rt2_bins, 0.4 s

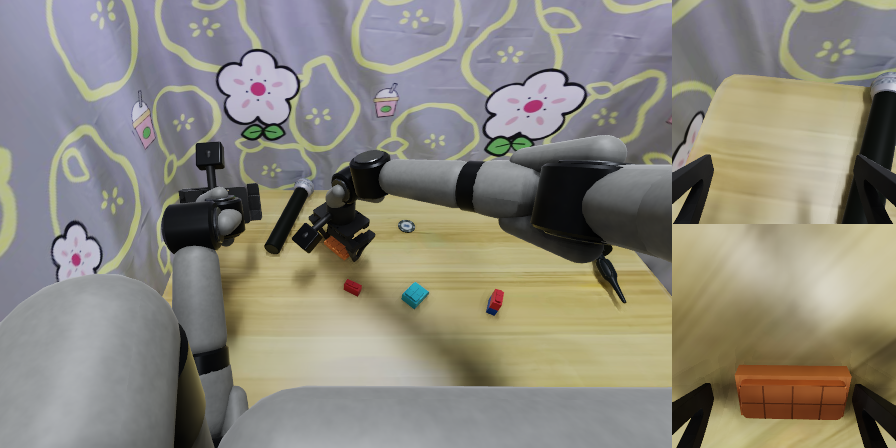R 532 50 15, -1 -2 -100, 72 69 -2, 87. L 554 274 127, 83 11 -55, 14 -99 0, 89. Base. Camera 64 60 568, 69 0 -72, 0 -100 0

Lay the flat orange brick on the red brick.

0 129 129 127 130 127 130 165 128 128 128 128 128 128 2 128 128 128
